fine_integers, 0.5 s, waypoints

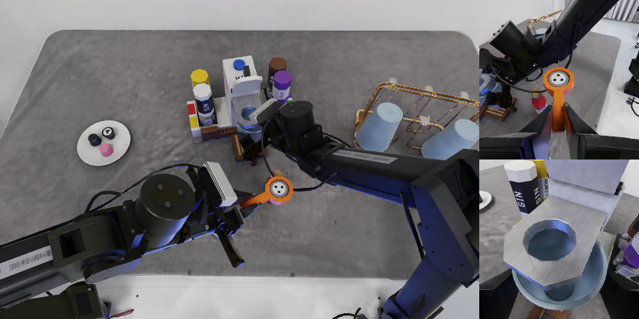R 416 -21 93, 63 56 -53, 66 -75 0, 77. L 171 -13 238, 40 -77 -50, -88 -47 1, 14. Camera -1 -3 726, 46 2 -89, 2 -100 -1
41600,-2107,9348,-23223,-8810,-12865,7698,17054,-1296,23801,20165,-11938,11535,1412

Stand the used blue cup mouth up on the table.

40647,-10643,10732,-23419,-8718,-12893,3615,17045,-1294,23790,20170,-11939,11531,0
